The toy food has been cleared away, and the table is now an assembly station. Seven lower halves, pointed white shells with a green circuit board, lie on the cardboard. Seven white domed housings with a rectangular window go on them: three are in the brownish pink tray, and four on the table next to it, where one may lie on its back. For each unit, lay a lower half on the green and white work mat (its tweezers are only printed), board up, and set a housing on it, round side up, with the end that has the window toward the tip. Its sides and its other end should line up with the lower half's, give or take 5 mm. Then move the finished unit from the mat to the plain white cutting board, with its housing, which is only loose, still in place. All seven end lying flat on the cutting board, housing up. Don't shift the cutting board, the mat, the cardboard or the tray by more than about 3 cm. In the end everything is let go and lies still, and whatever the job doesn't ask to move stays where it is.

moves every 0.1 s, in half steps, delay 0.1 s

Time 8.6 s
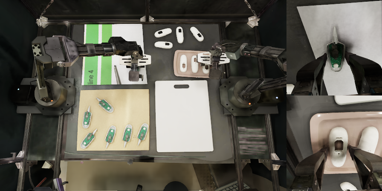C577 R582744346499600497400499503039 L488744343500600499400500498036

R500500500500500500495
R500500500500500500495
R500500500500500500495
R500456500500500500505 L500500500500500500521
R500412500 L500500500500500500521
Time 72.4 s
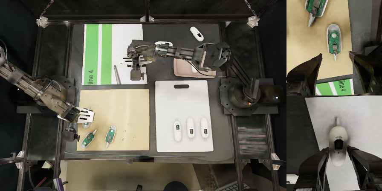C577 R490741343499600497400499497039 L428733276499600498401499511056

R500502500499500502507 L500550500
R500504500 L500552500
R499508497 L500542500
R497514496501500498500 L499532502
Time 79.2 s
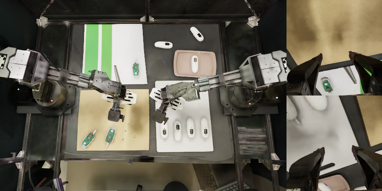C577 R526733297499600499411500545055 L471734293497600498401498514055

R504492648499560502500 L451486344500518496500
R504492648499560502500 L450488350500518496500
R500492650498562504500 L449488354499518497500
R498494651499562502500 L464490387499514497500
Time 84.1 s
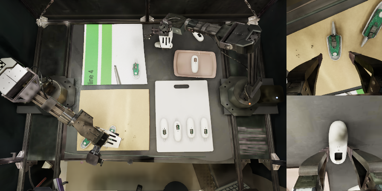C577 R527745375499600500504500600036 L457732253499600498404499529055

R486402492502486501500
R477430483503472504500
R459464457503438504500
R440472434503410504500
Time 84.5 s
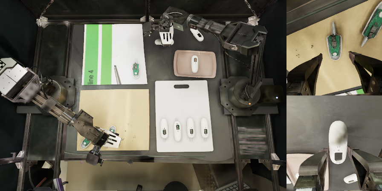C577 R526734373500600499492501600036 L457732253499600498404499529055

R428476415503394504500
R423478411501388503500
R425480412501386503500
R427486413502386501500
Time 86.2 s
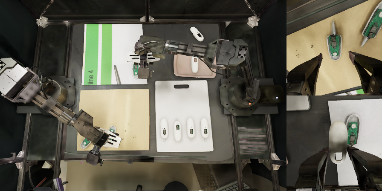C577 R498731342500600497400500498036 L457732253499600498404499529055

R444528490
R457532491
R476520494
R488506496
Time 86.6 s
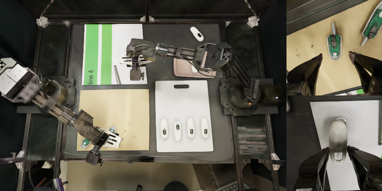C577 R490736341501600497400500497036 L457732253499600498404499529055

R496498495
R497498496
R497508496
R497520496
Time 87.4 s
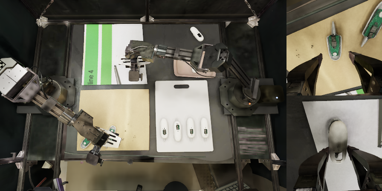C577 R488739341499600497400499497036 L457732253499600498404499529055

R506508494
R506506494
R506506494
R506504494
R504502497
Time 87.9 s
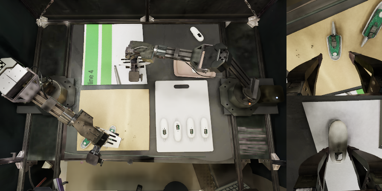C577 R488740341500600497400499497036 L457732253499600498404499529055

hold
hold
hold
R500502500500498500520 L500520500
R503504499500498500520 L502540501
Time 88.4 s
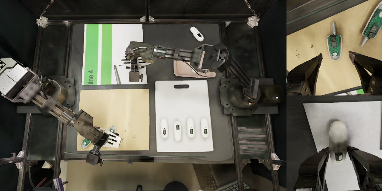C577 R489741340500600497400500497039 L457732253499600498404500529055

R500504500500498500507 L502554501
L499558502
R497508501 L498548504
R496512503501500503500 L497540505
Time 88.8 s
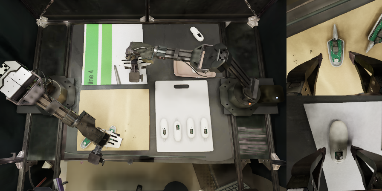C577 R489741340500600497400500497051 L458740253500600498404501529055

R498516504 L498524504
R498514504 L498516504
R501508503 L498510504
R501506503 L498510504
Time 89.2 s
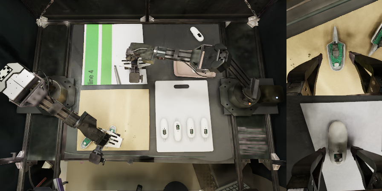C577 R489743341499600497400499497050 L458742253500600498404501529055

L498508504
L498508504
L498506504
L499504502
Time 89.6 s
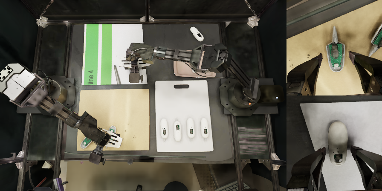C577 R489743341499600497400499497050 L458743253499600498404500529055

hold
hold
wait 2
R500500500500500500481 L500500500502498501476
R500500500500500500480 L500500500502498501476
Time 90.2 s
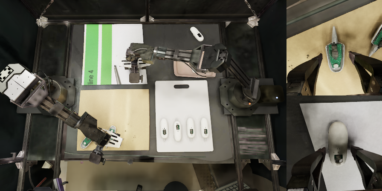C577 R489744341499600497400499497046 L457744253499600499404500529050

R500500500500500500489 L500500500500500500486
R500500500500500500495
R500500500500500500495
R500500500500500500495
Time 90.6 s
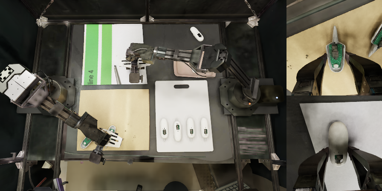C577 R489744341499600497400499497037 L457744254499600499404499529036

R500456500500500500504 L501458498500500500506
R499412502 L501416498
R508414486 L510416515498498499500
R514428474502500505500 L520442531
R546454441502500505500 L535472578497492496500
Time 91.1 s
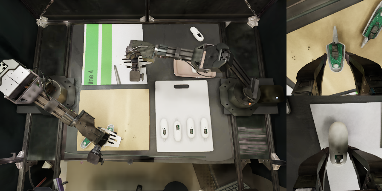C577 R491736340502600497400502497037 L457735255497600500404497529036

R571474407 L549482615497488496500
R586478383499498506500 L554490643497484496500
R594482373 L553494654499482497500
R599486376 L553494654499482497500
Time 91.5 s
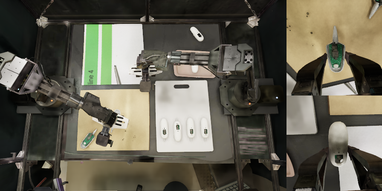C577 R504733325501600497400501497037 L465733275498600499403499522036

R601490377496500503500 L553494654499484497500
R598496382 L556492653499484497500
R598500387 L557496654500484500500
R574514413 L557496654500484500500
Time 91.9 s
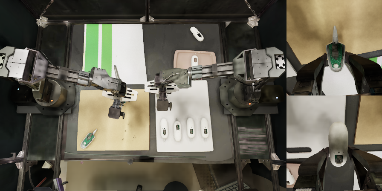C577 R521732304500600496400500497037 L475732303499600498401500512036

R552526437 L557496654501484498500
R528540470 L555512650499486497500
R511548488 L555528646499486497500
R502544496 L542538611501490498500
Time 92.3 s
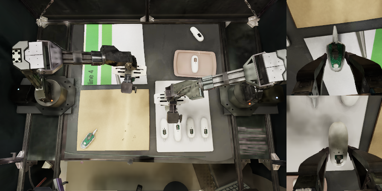C577 R530736294499600496400499496037 L484734330500600498400500503036

R504542497 L532542579501492498500
R504532497 L521534537
R504524497 L513528514
R505516496 L509516505
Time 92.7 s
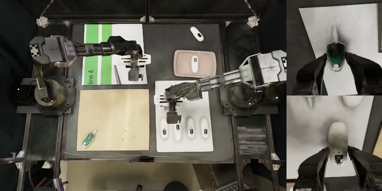C577 R530741294498600496400498496037 L488741343499600498400499498036

R505512496 L506510501
R505510496 L504504500
R504508497
R505508496
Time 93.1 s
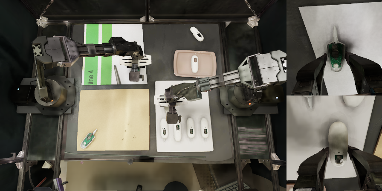C577 R530742294498600496400498497037 L489744343500600499400500498036

R505508496
R504506497
R503504499
hold
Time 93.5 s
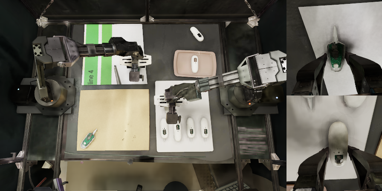C577 R530743294499600496400499497037 L489744343500600499400500498036

hold
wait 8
R500502500500500500516 L500500500500500500521
R500502500500500500516 L500500500500500500521
R500460500500500500510 L501458498500500500513
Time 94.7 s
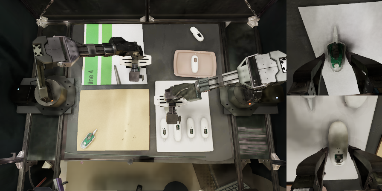C577 R530743294500600496400499497041 L489744343500600499400500498043

R500416500 L500414500
R494416499 L492416486501504498500
R489440499 L485444469502506496500
R495470518500512504505 L460476426501516498500
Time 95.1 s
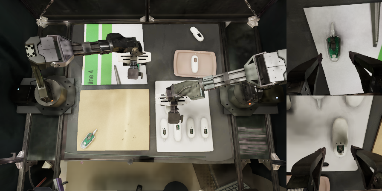C577 R532735294502600496400502497051 L487734342500600499400499499056

R502480535501524507505 L439490390500522500500
R521484579502556508500 L425496366500528500500
R543490619504582505500 L416500361500528500500
R553492645505598507500 L412502361500528500500
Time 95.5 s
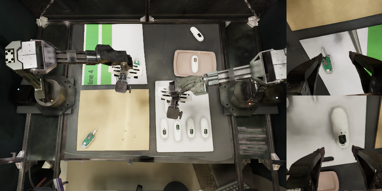C577 R535732301499600496402500520055 L477731324500600499401500513056

R560494653505604507500 L411504363500526500500
R563494652504604509500 L412506361501528503500
R565496653504604509500 L411508363501528503500
R565496653504604509500 L411506363501528503500
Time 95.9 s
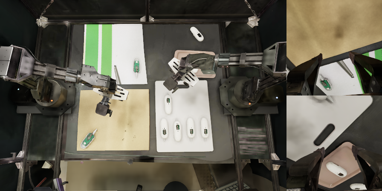C577 R545732327495600501435496576055 L462731299500600498404501529056

R565496653503606511500 L408508364501528503500
R565496653502606513500 L408508364501528503500
R565496653502606513500 L407508365501528503500
R562496654501604514500 L411508370501528503500
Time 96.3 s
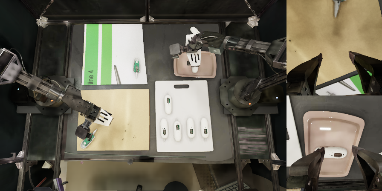C577 R556732352493600507497493600055 L447731274500600498411501545056

R559494659502604517500 L414510374503526504500
R557496656502602517500 L433510405504520502500
R557500651502598517500 L455510432502514501500
R543502619503574515500 L480510466502506501500
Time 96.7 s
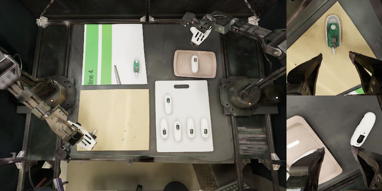C577 R567733377491599511559496581055 L433731254499600498419500558056

R529502589503550511500 L494510485
R510498553505526507500 L501508494
R497492530504510505500 L503506495
R494490519 L502506496
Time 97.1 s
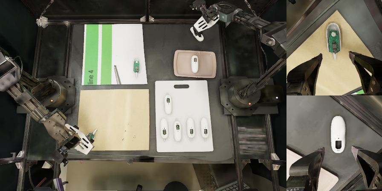C577 R573735389490599514580500560055 L432731251499600498420500560056

R496488516 L499506497
R497490514 L499504497
R497490514
R498492512
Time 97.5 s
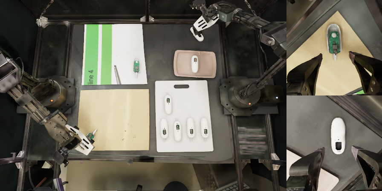C577 R572735390489598514580500559055 L432732251498600499420499559056

R500494509
R502496505
hold
hold
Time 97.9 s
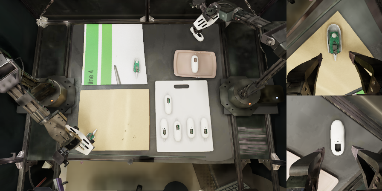C577 R572734391489598515581500559055 L432732251498600499420499559056

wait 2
R504504497
R505508496
R506524494
R508540489
R507554490
R504560493
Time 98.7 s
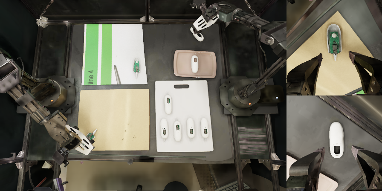C577 R572736392488598517581500559055 L432732251498600499420499559056

R503552495
R504542493
R505528491
R506518489
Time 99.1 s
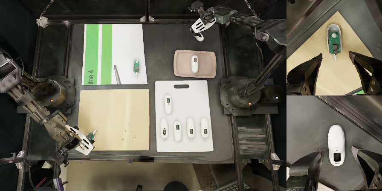C577 R571743393488598517581499558055 L432732251498600499420499559056

R505514487
R505512487
R506512485
R503508490
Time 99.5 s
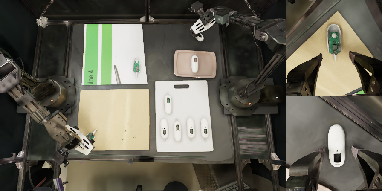C577 R572744393489598517581500559055 L432732251498600499420499559056

R501504494
R502502496
hold
hold
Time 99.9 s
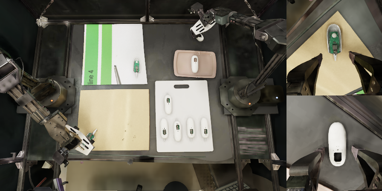C577 R572745392489598516581500559055 L432732251498600499420499559056

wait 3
R500500500500498500475
R500500500500498500475
R499498502500500500486
R502500501500500500495
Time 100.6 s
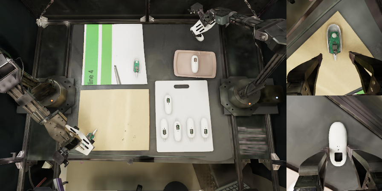C577 R572745392489598515580500560036 L432732251498600499420499559056

R500500500500500500495
hold
R500452500500500500506
R500404500
R481404497504504502500
R465432493505508503500
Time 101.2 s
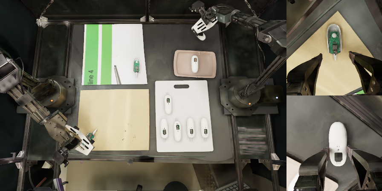C577 R573738390490599513581501559036 L432732251498600499420499559056

R426464464504514502500
R395476441504520502500
R370478425504522502500
R366480420505522503500
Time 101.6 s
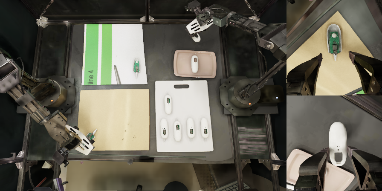C577 R561733383492599514588500548036 L432732251498600499420499559056

R366482420504524502500
R367488421504524502500
R367490419502526501500
R367490419502526501500
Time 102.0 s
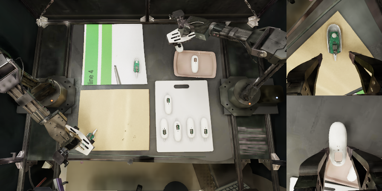C577 R539732368495599516595500531036 L432732251498600499420499559056

R366488416504526502500
R368488417504526502500
R369488418504524502500
R375486421504524502500
